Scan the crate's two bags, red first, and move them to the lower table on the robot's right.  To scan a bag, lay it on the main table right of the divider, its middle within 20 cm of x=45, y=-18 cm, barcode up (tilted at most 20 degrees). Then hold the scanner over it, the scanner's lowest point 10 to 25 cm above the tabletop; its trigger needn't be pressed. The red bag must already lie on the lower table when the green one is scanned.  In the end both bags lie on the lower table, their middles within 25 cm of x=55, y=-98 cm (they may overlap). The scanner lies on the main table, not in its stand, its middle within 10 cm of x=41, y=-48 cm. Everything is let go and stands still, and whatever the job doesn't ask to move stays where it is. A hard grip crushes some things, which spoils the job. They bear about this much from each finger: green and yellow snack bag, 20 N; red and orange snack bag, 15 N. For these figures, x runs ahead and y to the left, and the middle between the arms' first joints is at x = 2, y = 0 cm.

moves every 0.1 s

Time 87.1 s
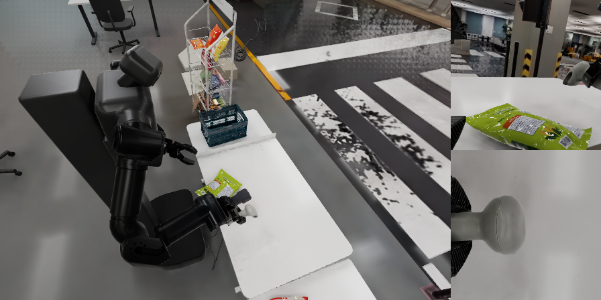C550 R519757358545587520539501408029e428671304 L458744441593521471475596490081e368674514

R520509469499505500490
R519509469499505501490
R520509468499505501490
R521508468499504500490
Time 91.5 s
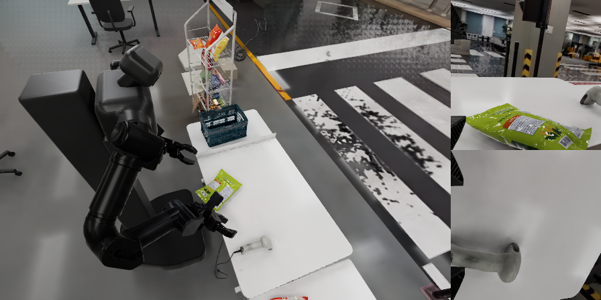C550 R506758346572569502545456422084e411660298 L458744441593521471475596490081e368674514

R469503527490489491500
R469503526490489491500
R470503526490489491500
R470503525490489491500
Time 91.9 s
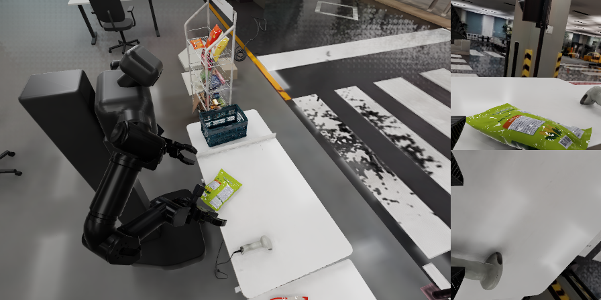C550 R495757356582558504547437438084e409662300 L458744441593521471475596490081e368674514

R471503525490489490500e491510511
R471504525490490490500e490512513
R472506524490490491500
R475506523489489491500
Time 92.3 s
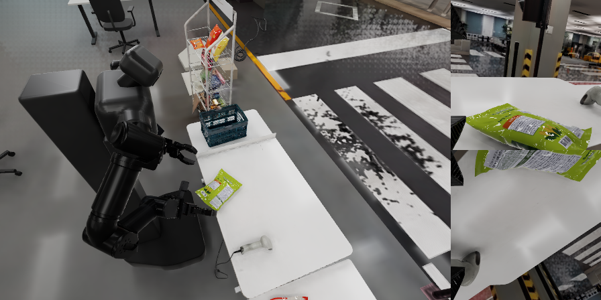C550 R485758365589545509544421457084e406666305 L458744441593521471475596490081e368674514

R479509521489489490500
R481512520490490490500
R484516518489490490500
R487518517489489489500
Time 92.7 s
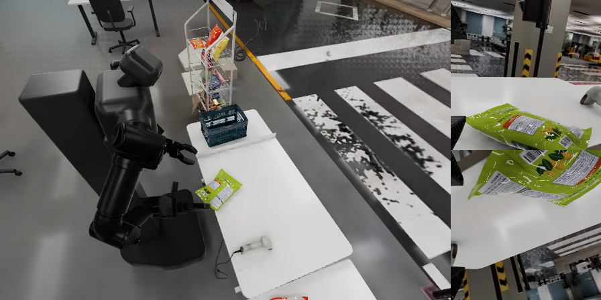C550 R478762373593532517535409476084e406673312 L458744441593521471475596490081e368674514

R491520515489489489500
R493521512489490491500
R496515508493494494500
R498512506495495495500
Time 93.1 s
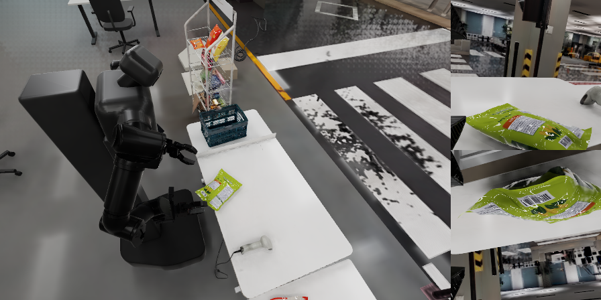C550 R475768377594523524526404492084e408679319 L458744441593521471475596490081e368674514

R498511507495494495500
R498511506495495495500
R498509505495496496500
R499507505496497497500
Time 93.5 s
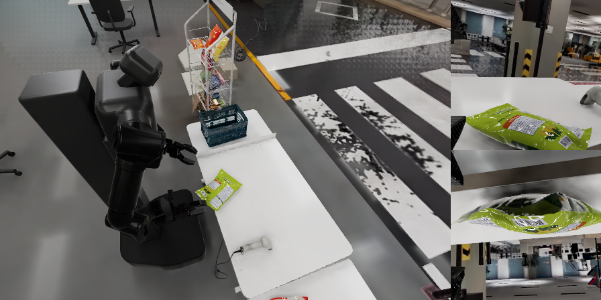C550 R474772379594519529520402499084e409683324 L458744441593521471475596490081e368674514

R499506504497497497500
R499507504497497497500
R499507504497497497500
R499505504498497497500
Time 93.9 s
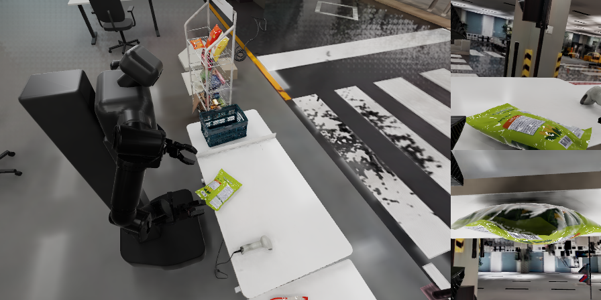C550 R474774381593516532515401504084e410685328 L458744441593521471475596490081e368674514

R500503502
hold
hold
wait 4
R500500506
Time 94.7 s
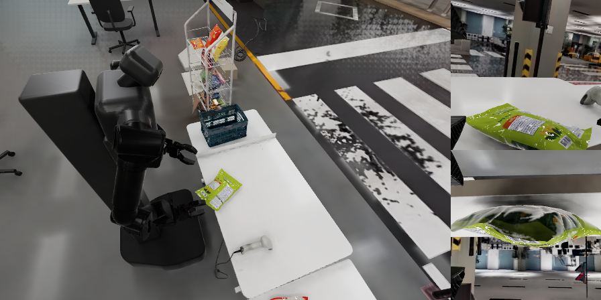C550 R474775382593515533514401505084e411686329 L458744441593521471475596490081e368674514

R500500512
R499501523
R499502530499501501500
R500502532
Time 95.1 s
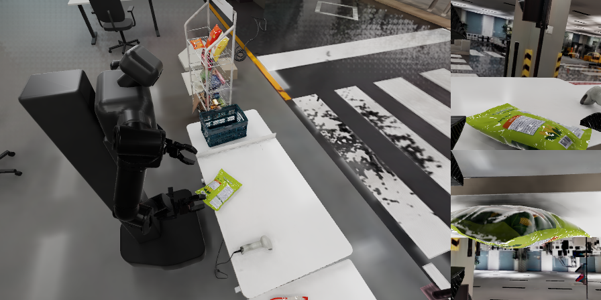C550 R474775390593516532515401505084e410687334 L458744441593521471475596490081e368674514

R500501527
R500502519
R502502515500500500494
R505501512500500500494
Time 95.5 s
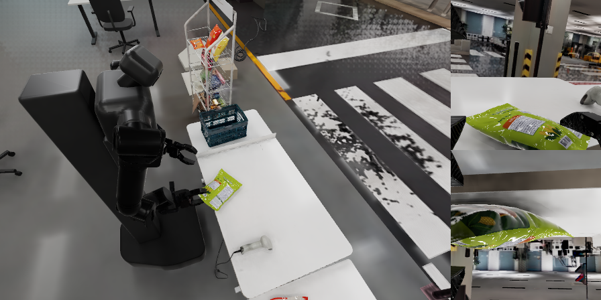C550 R474775400593516532515401505082e410690341 L458744441593521471475596490081e368674514

R505500510499500500491
R504501508499501500494
R502501507e508503505
R502501504e509502501
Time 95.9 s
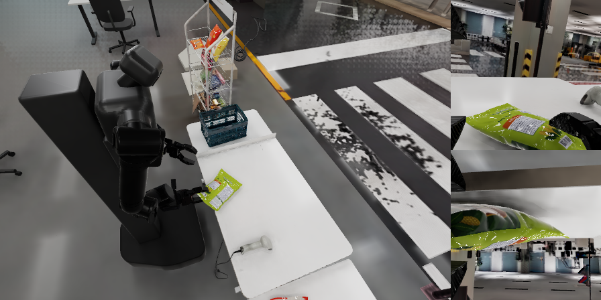C550 R475776402594516530516401505074e412691344 L458744441593521471475596490081e368674514

R504499505
R505500503
R505501503
R503501503
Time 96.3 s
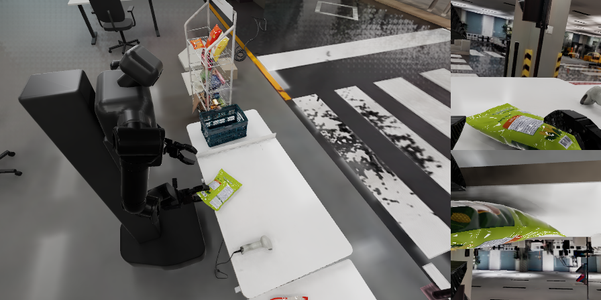C550 R477775405594516531515401505074e413691344 L458744441593521471475596490081e368674514

R501500501500500500494
R500501499500500500494
R500501499500500500488
R501501499500500500488
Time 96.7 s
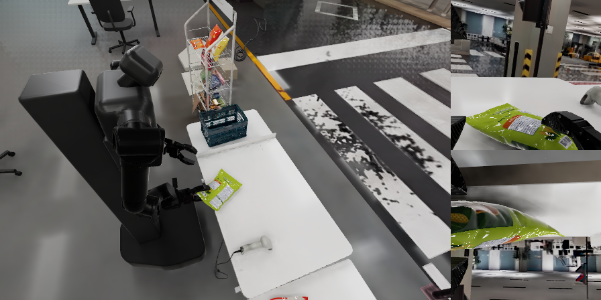C550 R477775405594515532515401505068e414691345 L458744441593521471475596490081e368674514

R501500500500500500488
R500500499500500500488
R500500499500500500488
R500500499500500500488
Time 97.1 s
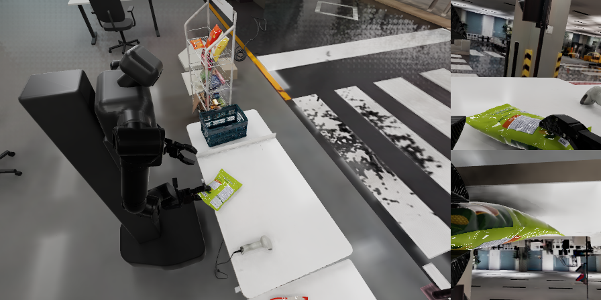C550 R477775405594515532515401505052e414691345 L458744441593521471475596490081e368674514

R500500499500500500488
R500500499500500500488
R500500499499500500488
R500500500499500500488
